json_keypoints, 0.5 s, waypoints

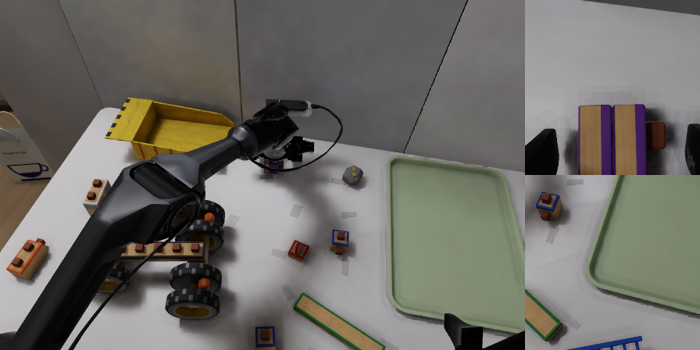R 195 -243 216, 68 22 -70, 31 -95 -1, 99. L 565 99 25, 48 9 -87, 18 -98 -1, 69. Camera -20 -9 693, 61 14 -78, 22 -97 0
{"right": {"points": [113.7, -270.1, 300.3, 176.4, -186.4, 216.4, 213.3, -300.1, 215.7]}, "left": {"points": [507.5, 87.5, 129.9, 572.7, 55.0, 24.8, 557.2, 142.2, 25.5]}}

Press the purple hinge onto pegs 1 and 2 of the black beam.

{"right": {"points": [113.6, -270.1, 300.2, 176.4, -186.3, 216.4, 213.4, -300.2, 215.8]}, "left": {"points": [510.2, 86.8, 127.5, 572.4, 81.6, 23.8, 567.1, 112.8, 23.9]}}
